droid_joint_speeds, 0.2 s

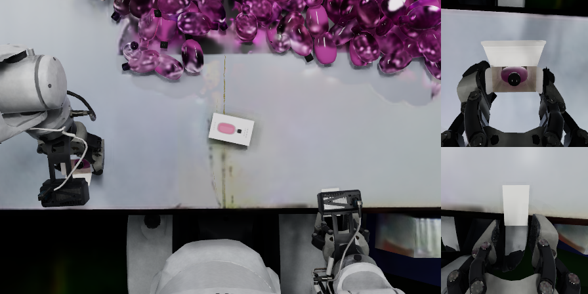R joints -145 -44 69 -140 -71 43 39, 92 -211 13, 37 3 -93, 8 -100 0, 44. L joints -9 -47 48 -97 134 -34 58, 207 262 54, -57 -4 -82, -7 100 0, 61. Camera 328 -5 863, -12 1 -99, -1 -100 -1

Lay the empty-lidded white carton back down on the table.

[-0.02, -0.03, 0.02, 0.00, -0.03, -0.03, 0.01, 0.63, 0.01, 0.00, 0.00, -0.03, 0.00, -0.03, -0.05, 0.54]
